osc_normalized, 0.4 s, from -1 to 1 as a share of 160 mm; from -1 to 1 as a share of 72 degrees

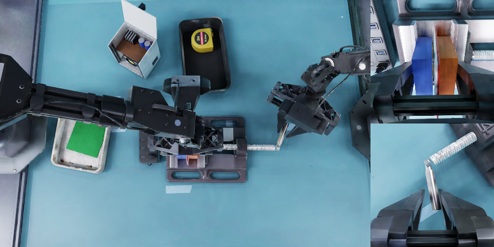R -4 -211 48, -46 26 -85, 54 84 -3, 17. L -42 21 69, 0 0 -100, -2 -100 0, 46. Camera -152 4 806, 22 3 -98, 0 -100 -3

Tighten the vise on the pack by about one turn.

[-0.075, -0.078, -0.018, -0.174, -0.158, -0.285, 0.54, 0.000, 0.000, 0.000, 0.000, 0.000, 0.000, 0.95]
